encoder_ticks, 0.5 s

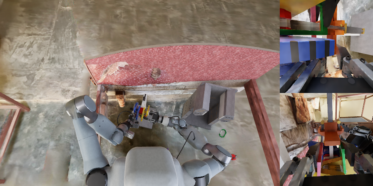R joints -44 45 -27 83 -131 -33 41, 415 3 336, 28 96 10, -96 28 0, 45. L joints 141 69 -46 -123 -49 22 -61, 429 45 310, 71 -46 -53, -53 14 -84, 17. Camera 53 30 1549, 40 -1 -91, -1 -100 0
1551,2565,1737,2987,556,1671,2512,45,3658,2834,1525,648,1485,2298,1359,17

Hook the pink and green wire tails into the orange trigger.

1551,2564,1737,2987,556,1671,2511,42,3687,2840,1522,671,1488,2296,1352,13
